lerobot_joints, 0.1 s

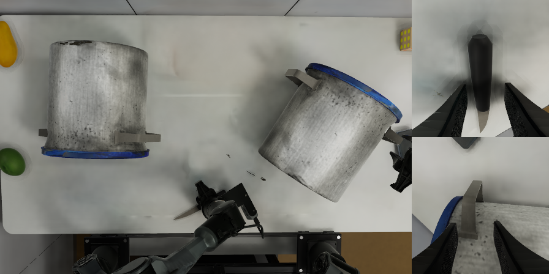R joints -28 89 -71 9 64 86, 306 -436 200, 25 1 -97, -85 49 -21, 40. L joints -65 121 -68 0 55 -7, 133 12 14, -10 20 -97, -87 -50 -1, 40. Camera 407 33 1097, -8 -2 -100, -1 -100 2
{"right_j1.pos": -28.0, "right_j2.pos": 89.4, "right_j3.pos": -71.1, "right_j4.pos": 9.5, "right_j5.pos": 64.0, "right_j6.pos": 85.8, "right_grip.pos": 40, "left_j1.pos": -64.6, "left_j2.pos": 121.2, "left_j3.pos": -67.9, "left_j4.pos": -0.3, "left_j5.pos": 55.0, "left_j6.pos": -7.2, "left_grip.pos": 40}

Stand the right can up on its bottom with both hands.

{"right_j1.pos": -28.7, "right_j2.pos": 91.5, "right_j3.pos": -71.1, "right_j4.pos": 10.3, "right_j5.pos": 61.0, "right_j6.pos": 89.6, "right_grip.pos": 40, "left_j1.pos": -64.4, "left_j2.pos": 115.0, "left_j3.pos": -65.4, "left_j4.pos": -0.8, "left_j5.pos": 54.6, "left_j6.pos": -7.7, "left_grip.pos": 40}
